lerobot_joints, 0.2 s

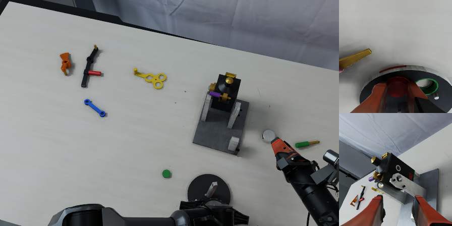R joints -12 93 -29 -59 -55 79, 375 -221 181, 80 53 -26, 17 -64 -75, 32. L joints -61 128 -93 17 55 102, 223 -105 23, 27 0 -96, -3 100 0, 22. Camera 68 -32 895, 41 10 -91, 25 -97 0
{"right_j1.pos": -12.3, "right_j2.pos": 93.3, "right_j3.pos": -29.3, "right_j4.pos": -58.7, "right_j5.pos": -55.3, "right_j6.pos": 78.9, "right_grip.pos": 32, "left_j1.pos": -60.5, "left_j2.pos": 127.9, "left_j3.pos": -92.5, "left_j4.pos": 16.8, "left_j5.pos": 54.9, "left_j6.pos": 102.3, "left_grip.pos": 22}

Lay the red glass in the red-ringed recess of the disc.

{"right_j1.pos": -12.3, "right_j2.pos": 93.3, "right_j3.pos": -29.3, "right_j4.pos": -58.7, "right_j5.pos": -55.3, "right_j6.pos": 78.9, "right_grip.pos": 33, "left_j1.pos": -60.5, "left_j2.pos": 127.9, "left_j3.pos": -92.7, "left_j4.pos": 16.7, "left_j5.pos": 55.0, "left_j6.pos": 102.3, "left_grip.pos": 0}
